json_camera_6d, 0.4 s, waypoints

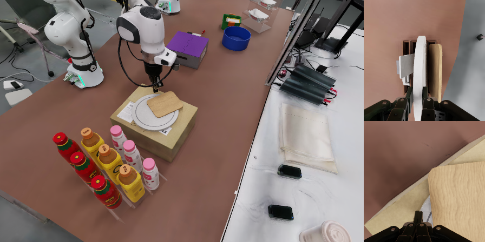R -124 -147 918, -4 59 81, 47 72 -51, 0. L -394 -784 1352, -2 60 80, -98 -19 11, 14. Camera 841, 6 -59 -80
{"right": {"position": [-0.124, -0.147, 0.918], "rotation": [0.882, -0.362, 0.302, 0.470, 0.724, -0.505], "gripper": 0.000}, "left": {"position": [-0.394, -0.784, 1.352], "rotation": [-0.216, 0.775, -0.594, -0.976, -0.185, 0.113], "gripper": 0.014}}

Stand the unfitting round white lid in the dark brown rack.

{"right": {"position": [-0.086, -0.169, 0.935], "rotation": [0.827, -0.420, 0.373, 0.558, 0.688, -0.463], "gripper": 0.000}, "left": {"position": [-0.390, -0.781, 1.355], "rotation": [-0.223, 0.774, -0.593, -0.975, -0.185, 0.125], "gripper": 0.033}}
